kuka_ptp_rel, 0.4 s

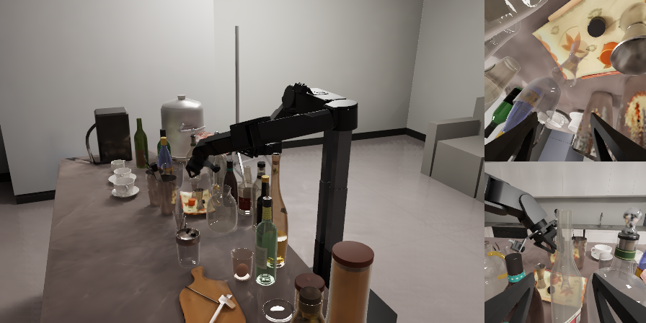R joints -10 45 71 -132 -22 -68 -4, 333 -174 231, 98 13 12, 13 -99 -1, 63. L joints 84 -2 -111 53 -58 0 42, 569 -114 167, 10 -54 -83, 62 69 -37, 57. Camera 1002 1680 887, -33 -88 -34, -94 35 0

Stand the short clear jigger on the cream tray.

R: GRIP(63.7)
L: PTP_REL {A1 2.41, A2 -0.99, A3 0.83, A4 0.74, A5 1.03, A6 -0.28, A7 2.17}
L: GRIP(57.6)
